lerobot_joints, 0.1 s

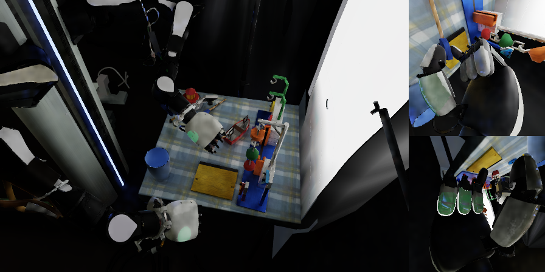R joints -56 -33 70 -54 38 37, 349 -300 112, -34 83 -45, -91 -18 36, 47, tips 49 114 70, 59 47 83, 27 85 -4, 45 78 -12, 57 81 -32. L joints 17 -95 52 80 58 4, 409 -56 85, -3 -9 -100, 84 -54 2, 9, tips 38 -90 70, 40 -59 75, 18 -76 6, 34 -76 -8, 48 -75 -21. Camera 505 -573 815, -13 59 -79, 98 21 0
{"right_j1.pos": -56.2, "right_j2.pos": -33.1, "right_j3.pos": 70.4, "right_j4.pos": -54.3, "right_j5.pos": 38.4, "right_j6.pos": 37.2, "right_grip.pos": 50, "right_thumb_x.pos": 48.6, "right_thumb_y.pos": 113.8, "right_thumb_z.pos": 70.1, "right_index_x.pos": 59.1, "right_index_y.pos": 47.5, "right_index_z.pos": 82.5, "right_middle_x.pos": 27.1, "right_middle_y.pos": 85.0, "right_middle_z.pos": -4.5, "right_ring_x.pos": 45.0, "right_ring_y.pos": 78.1, "right_ring_z.pos": -12.2, "right_little_x.pos": 56.7, "right_little_y.pos": 80.6, "right_little_z.pos": -31.7, "left_j1.pos": 16.6, "left_j2.pos": -95.2, "left_j3.pos": 52.4, "left_j4.pos": 80.4, "left_j5.pos": 58.3, "left_j6.pos": 3.9, "left_grip.pos": 9, "left_thumb_x.pos": 37.9, "left_thumb_y.pos": -90.0, "left_thumb_z.pos": 70.0, "left_index_x.pos": 39.6, "left_index_y.pos": -58.7, "left_index_z.pos": 75.4, "left_middle_x.pos": 18.4, "left_middle_y.pos": -76.1, "left_middle_z.pos": 5.5, "left_ring_x.pos": 33.7, "left_ring_y.pos": -75.6, "left_ring_z.pos": -7.8, "left_little_x.pos": 48.5, "left_little_y.pos": -75.3, "left_little_z.pos": -21.1}

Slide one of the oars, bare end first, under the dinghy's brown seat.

{"right_j1.pos": -56.2, "right_j2.pos": -33.1, "right_j3.pos": 70.4, "right_j4.pos": -54.3, "right_j5.pos": 38.4, "right_j6.pos": 37.2, "right_grip.pos": 55, "right_thumb_x.pos": 48.6, "right_thumb_y.pos": 113.6, "right_thumb_z.pos": 70.1, "right_index_x.pos": 59.1, "right_index_y.pos": 48.0, "right_index_z.pos": 82.4, "right_middle_x.pos": 27.1, "right_middle_y.pos": 85.0, "right_middle_z.pos": -4.5, "right_ring_x.pos": 45.0, "right_ring_y.pos": 78.1, "right_ring_z.pos": -12.1, "right_little_x.pos": 56.8, "right_little_y.pos": 80.6, "right_little_z.pos": -31.7, "left_j1.pos": 18.6, "left_j2.pos": -89.6, "left_j3.pos": 50.3, "left_j4.pos": 81.7, "left_j5.pos": 51.7, "left_j6.pos": 2.6, "left_grip.pos": 0, "left_thumb_x.pos": 37.9, "left_thumb_y.pos": -90.1, "left_thumb_z.pos": 70.0, "left_index_x.pos": 39.6, "left_index_y.pos": -58.7, "left_index_z.pos": 75.4, "left_middle_x.pos": 18.4, "left_middle_y.pos": -76.1, "left_middle_z.pos": 5.5, "left_ring_x.pos": 33.7, "left_ring_y.pos": -75.6, "left_ring_z.pos": -7.9, "left_little_x.pos": 48.5, "left_little_y.pos": -75.3, "left_little_z.pos": -21.1}
